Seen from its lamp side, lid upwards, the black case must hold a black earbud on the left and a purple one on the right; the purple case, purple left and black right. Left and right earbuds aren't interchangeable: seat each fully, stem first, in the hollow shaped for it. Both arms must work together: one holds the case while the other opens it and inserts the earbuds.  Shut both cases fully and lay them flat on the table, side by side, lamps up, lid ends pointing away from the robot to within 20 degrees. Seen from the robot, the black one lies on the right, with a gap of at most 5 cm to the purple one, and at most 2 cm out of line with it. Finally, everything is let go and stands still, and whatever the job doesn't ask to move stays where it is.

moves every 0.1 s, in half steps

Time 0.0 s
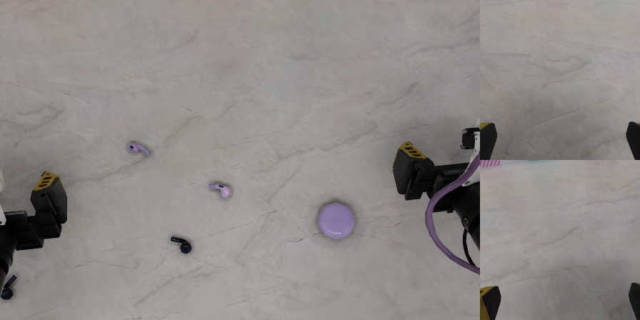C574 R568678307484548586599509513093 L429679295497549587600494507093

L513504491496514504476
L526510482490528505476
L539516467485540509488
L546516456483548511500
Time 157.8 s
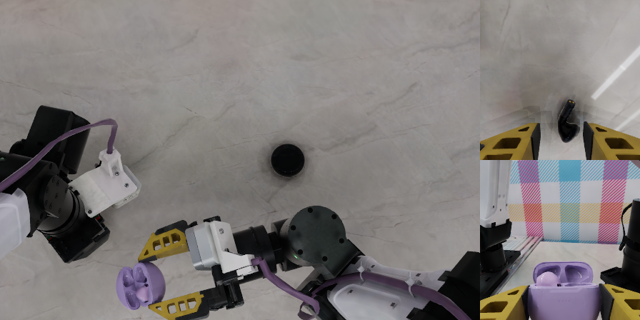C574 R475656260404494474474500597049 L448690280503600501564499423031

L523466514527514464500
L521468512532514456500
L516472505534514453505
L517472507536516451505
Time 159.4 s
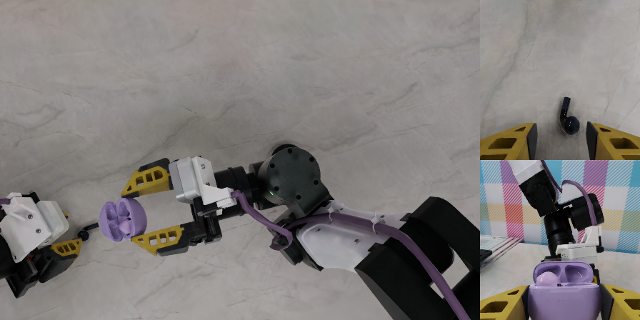C574 R469658279404490475475493597049 L445688278566564540553498415036

R485552537487492489490 L515492491518510475500
R483552539487494489490 L513496487514508477500
R487554535485496489490 L511496487512508479500
R490554529485496489490 L509494489512508479500
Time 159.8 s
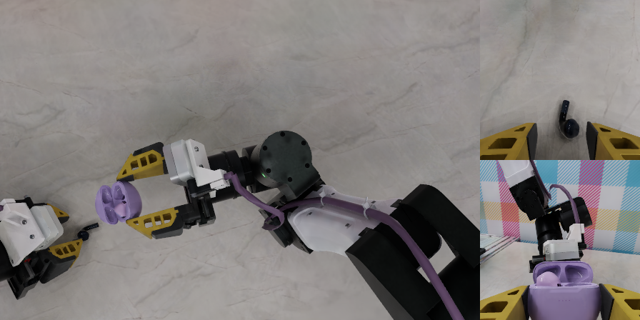C574 R467659284404490474475492597049 L445688278570557542552498415036

R490552525485494489490 L509494489512508481500
R490550523485494489490 L511494485509506483500
R490550521485494489490 L511496483509506485500
R492550521485496489490 L511496485507506485500
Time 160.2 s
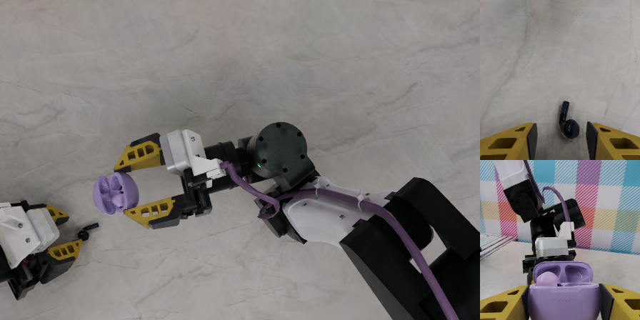C574 R466660287404489474475492596049 L445689278573553543552499414036

R492552521485496489490 L509496487507506485500
R493550515485496489490 L509494487505506486500
R495548512485496489490 L509494485505506486500
R495548508485494487490 L509494485505506488500
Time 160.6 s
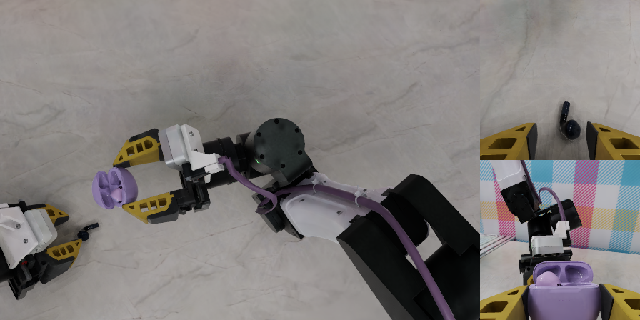C574 R466661289404489474475492596049 L445689278574551543551498414036

R495546508485494489490 L509494485505504488500
R495546508485496489490 L509496487505504492500
R497546508487496489490 L507494493502504494500
R500542504487496489490 L502494498
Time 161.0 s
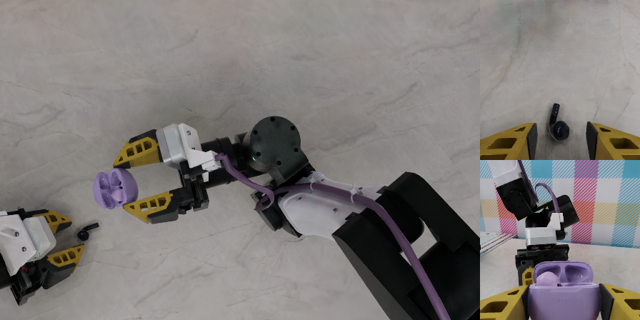C574 R465664289404491473473496596049 L446688276577548543550498413036

R500524504491498493490
R498508502
hold
hold
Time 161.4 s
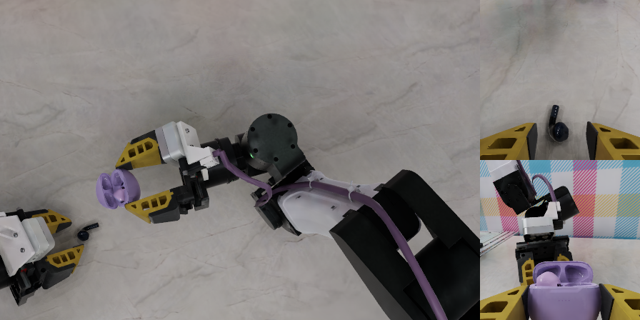C574 R465666290404492473473500596049 L446688276577547543549498413036

hold
hold
L502508504500500500493
L505514508500502500493
L505518510500504500500
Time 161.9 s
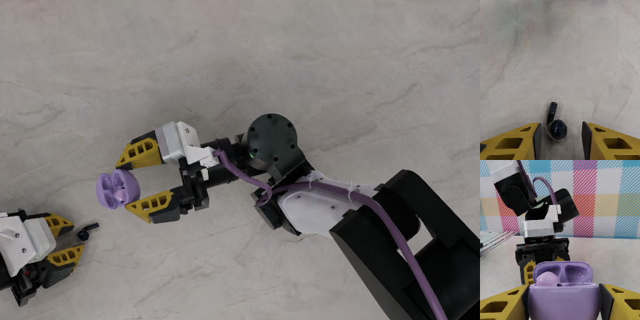C574 R465667290404492473473500596049 L446690276578547541549496413029

L507514515504506502500
L505504518508504503500
L505504516508504503500
L507508513506504502500
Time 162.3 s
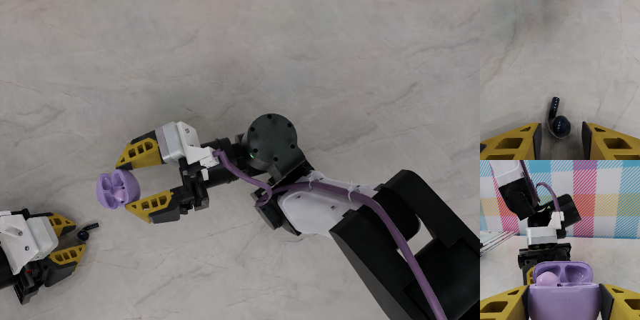C574 R465667290404492473473500596049 L446692277578548541548495413029

L507510511506504502500
L507504511506504502500
L507500511506504502500
L505500510506504502500
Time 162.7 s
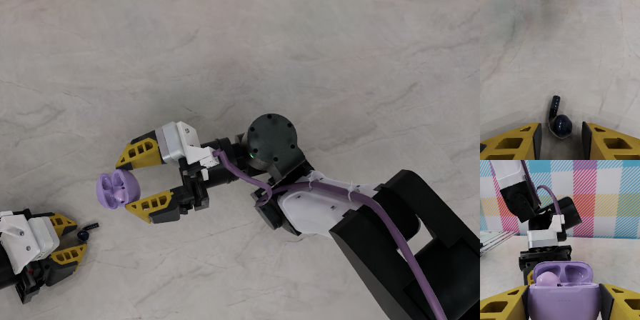C574 R465667290404492473473500596049 L446693277578547540548495412029

L505500508504504502500
L507500509
L505500506
L504500504
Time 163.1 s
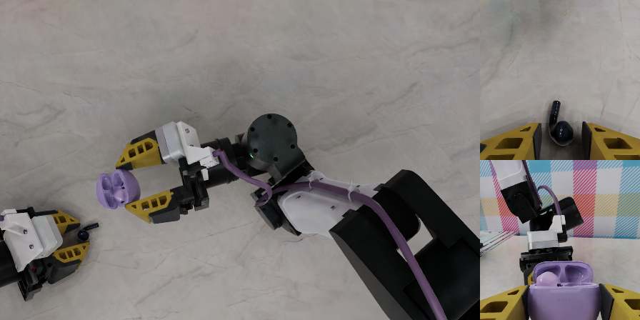C574 R465667290404492473473500596049 L447693278579547539546496411029

hold
hold
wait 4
L498502500500498500491
L498502500500498500491
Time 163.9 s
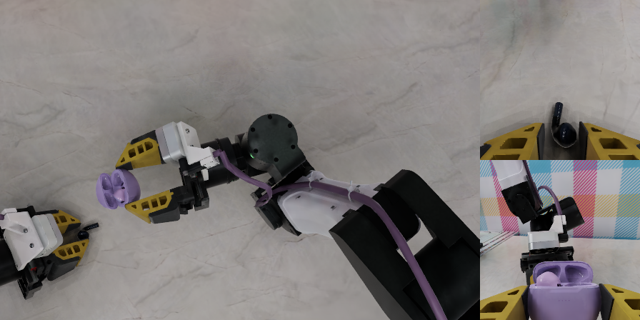C574 R465666290404492473473500596049 L447693278579547540546498411025

L498502498500500500484
L500502496498500500486
L500502496498500500488
L500502496498500500493
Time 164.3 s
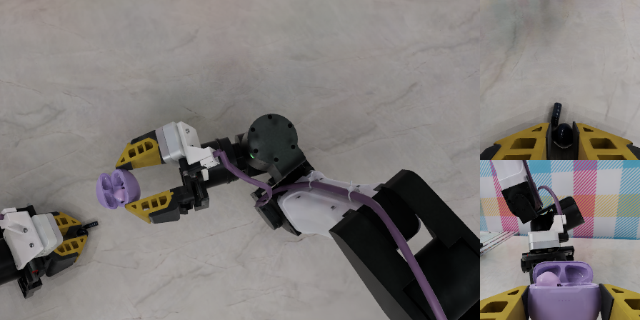C574 R465666290404492473473500596049 L447693278579547540546498411016

L500502496498500500493
L501500484490500499493
L504496470480500498490
L508490454466502497490
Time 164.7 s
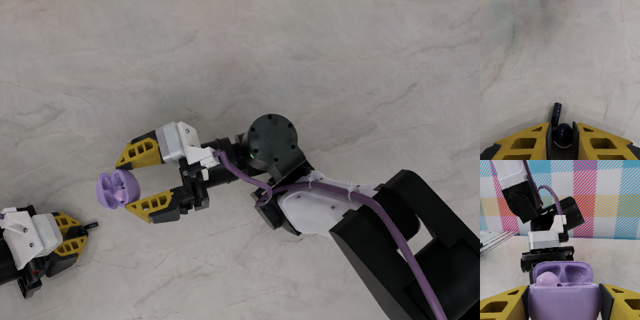C574 R465666290404492473473500596049 L447693278579547540546498411016

L509482437452504498490
L506456456460506501490
L499430484472506504490
L496410506484506505490
